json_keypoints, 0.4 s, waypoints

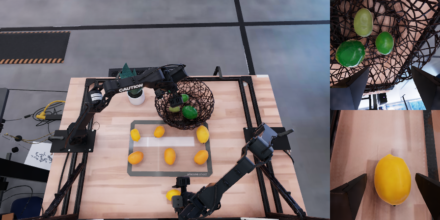R -273 -17 34, 16 55 -82, 98 3 20, 69. L 208 -43 159, 27 -38 -88, 95 24 19, 64. Camera -292 23 1014, 42 0 -91, -1 -100 -1
{"right": {"points": [-292.1, -83.7, 131.7, -316.8, -18.5, 24.4, -229.6, -16.2, 42.7]}, "left": {"points": [174.9, 3.5, 265.1, 247.6, -32.7, 167.3, 167.9, -52.4, 151.1]}}

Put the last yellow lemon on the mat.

{"right": {"points": [-292.3, -81.5, 128.4, -291.3, -14.8, 27.0, -256.4, -13.9, 34.3]}, "left": {"points": [174.9, 3.5, 265.1, 248.1, -32.5, 167.4, 167.4, -52.5, 151.1]}}
